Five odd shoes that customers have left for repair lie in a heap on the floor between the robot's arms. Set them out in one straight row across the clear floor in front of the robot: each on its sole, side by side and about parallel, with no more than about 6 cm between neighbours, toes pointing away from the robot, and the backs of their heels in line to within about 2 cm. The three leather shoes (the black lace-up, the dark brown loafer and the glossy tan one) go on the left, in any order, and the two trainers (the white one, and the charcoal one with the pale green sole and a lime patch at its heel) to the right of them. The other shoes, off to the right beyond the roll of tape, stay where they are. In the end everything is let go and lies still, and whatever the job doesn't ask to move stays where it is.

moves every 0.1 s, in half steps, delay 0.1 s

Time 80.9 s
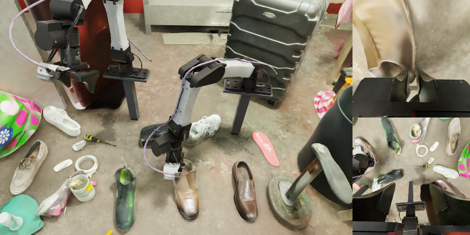C548 R417640402488593464405499530087 L499743386499595468400502509015

R556548502496464512500 L497510498
R553540510490466513500 L503512502
R551536516489466514500 L503512502
R547540518489466514500 L503504502
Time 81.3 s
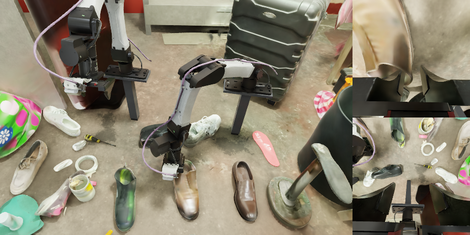C548 R429652405494594466401497510087 L497743384498594467400501510037

R544546518490466513500 L503498502
R543552520490466513500 L503490502
R527532508490476510500 L503490502
R529534502489476512500 L503480502
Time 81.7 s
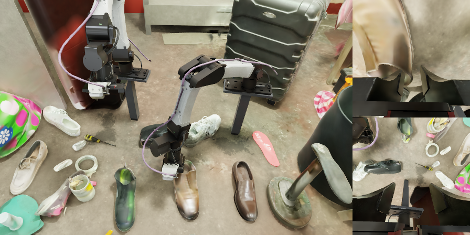C548 R437660411496594466400494494087 L497743384498594467400501510037

R532540497487474510500 L503472502
R544556508492468511500 L505462504
R530542503491476508500 L505462504
R531540496488476509500 L503440502
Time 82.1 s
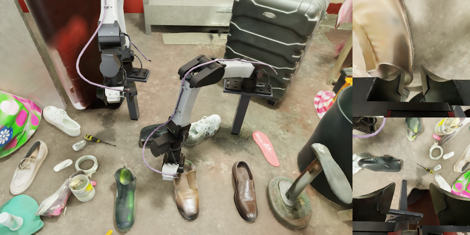C548 R445670415499594466403491478087 L498743385498595467400501510037

R535546494488474509500 L497418498
R548560504492466511500 L495400496
R533544500493476510500 L497416498
R531544499493476510500 L516416502510498500540
